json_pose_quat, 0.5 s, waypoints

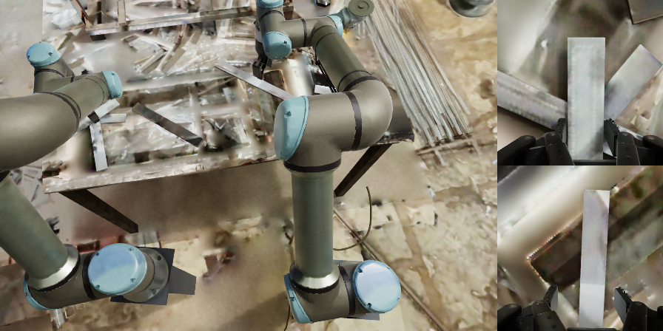R 728 -19 68, 0 0 -100, -90 43 0, 64. L 521 585 25, 0 0 -100, -69 -72 0, 46. Camera -47 -3 1017, 38 2 -92, 6 -100 1
{"right": {"position": [0.728, -0.019, 0.068], "rotation": [0.002, 0.534, -0.845, -0.002], "gripper": 0.064}, "left": {"position": [0.521, 0.585, 0.025], "rotation": [0.002, -0.928, 0.372, 0.001], "gripper": 0.046}}

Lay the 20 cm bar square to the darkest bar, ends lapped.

{"right": {"position": [0.708, -0.170, 0.087], "rotation": [0.002, 0.593, -0.805, -0.002]}, "left": {"position": [0.551, 0.546, 0.067], "rotation": [0.000, -0.938, 0.347, 0.003], "gripper": 0.000}}
